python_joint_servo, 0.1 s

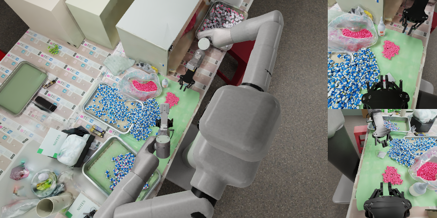R joints 49 83 -94 -94 45 -30 52, 258 -247 73, 1 85 -53, 100 -1 0, 15. L joints -77 39 117 -129 -86 21 34, 266 -43 71, 29 -60 -74, -89 -46 2, 6. Camera 147 189 1106, 14 -26 -96, -88 -48 0
right.servo_j([0.852, 1.441, -1.635, -1.646, 0.780, -0.517, 0.903])
right.gripper.move(0.015)
left.servo_j([-1.349, 0.685, 2.038, -2.245, -1.507, 0.362, 0.590])
left.gripper.move(0.006)

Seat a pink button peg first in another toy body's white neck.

left.servo_j([-1.434, 0.948, 2.161, -2.281, -1.217, 0.278, 0.256])
left.gripper.move(0.002)
